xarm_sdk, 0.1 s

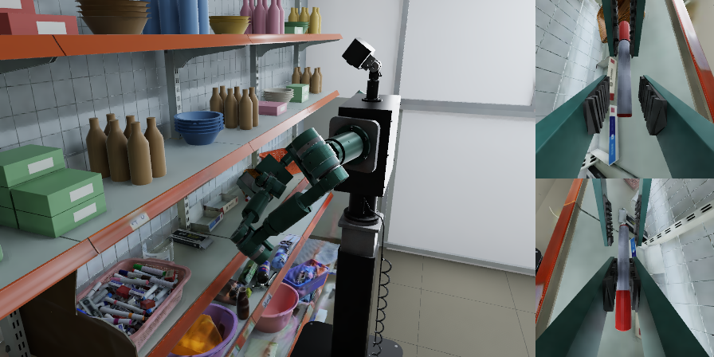R 419 -71 133, 46 69 -56, 77 0 63, 13. L 421 -19 128, 47 -67 -57, -77 0 -64, 29. Camera -225 1396 779, 35 -87 -34, -93 -37 0
right.set_servo_cartesian([418.9, -71.1, 132.8, 131.5, -32.1, 121.2])
right.set_gripper_position(138)
left.set_servo_cartesian([421.5, -19.3, 128.1, -131.5, -31.0, -120.3])
left.set_gripper_position(312)

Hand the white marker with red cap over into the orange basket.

right.set_servo_cartesian([418.7, -71.1, 132.9, 131.6, -32.1, 121.2])
right.set_gripper_position(0)
left.set_servo_cartesian([421.4, -19.4, 128.3, -131.6, -31.0, -120.3])
left.set_gripper_position(342)
